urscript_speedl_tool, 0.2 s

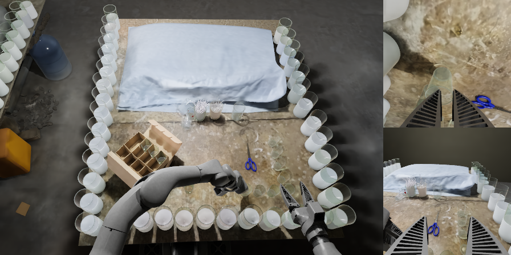R 435 1094 322, -10 40 91, 99 -1 12, 77. L 278 1286 378, 44 88 15, -42 6 91, 20. Camera 1361, 1 88 48, 100 -1 0

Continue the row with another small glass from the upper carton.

speedl(in_tool([0.000, 0.000, 0.000, 0.00, 0.00, 0.00]), a=5) # right
rq_move(88) # right
speedl(in_tool([-0.052, 0.020, -0.170, -0.05, -0.01, -0.10]), a=5) # left
rq_move(209) # left
